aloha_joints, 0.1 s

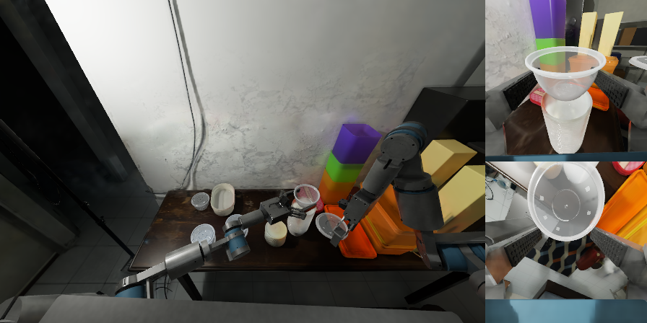R joints 155 -68 -110 -98 59 147 7, 354 -313 264, 0 0 -100, 58 -81 0, 85. L joints -107 -104 152 -69 6 5 -14, 531 -247 255, 48 -87 -11, -88 -48 0, 85. Torso joints 138. Base. Camera 49 -2 813, 80 5 -60, 4 -100 -2
[-1.865, -1.820, 2.657, -1.201, 0.099, 0.096, -0.246, 0.91, 2.700, -1.187, -1.923, -1.706, 1.022, 2.568, 0.121, 0.91, 0.138, 0.000, 0.000, 0.000]

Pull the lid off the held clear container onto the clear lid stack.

[-1.855, -1.834, 2.647, -1.144, 0.102, 0.048, -0.231, 0.86, 2.700, -1.187, -1.923, -1.706, 1.022, 2.568, 0.122, 0.86, 0.138, 0.000, 0.000, 0.000]
